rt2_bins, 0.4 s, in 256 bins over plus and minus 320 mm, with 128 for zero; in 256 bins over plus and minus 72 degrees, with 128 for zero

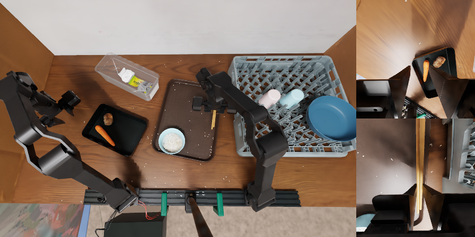R 363 -115 74, -1 -18 -98, -18 -97 17, 10. L 304 509 158, 0 0 -100, 73 -69 0, 39. Camera 63 38 798, 35 2 -94, 0 -100 -2

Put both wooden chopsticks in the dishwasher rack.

0 128 128 150 136 127 138 234 128 128 128 128 128 128 136
